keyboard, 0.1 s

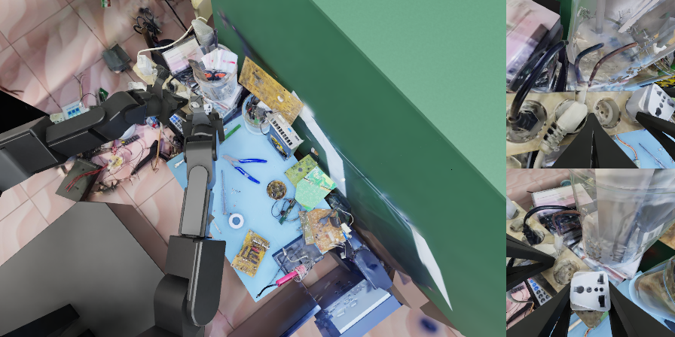R -128 770 281, -5 59 81, 100 -1 7, 36. L -192 784 317, 66 66 36, 67 -31 -67, 0. Camera 933, 0 99 16, 100 0 0

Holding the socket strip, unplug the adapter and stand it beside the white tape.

R> a5 r10 i1 q1 x36
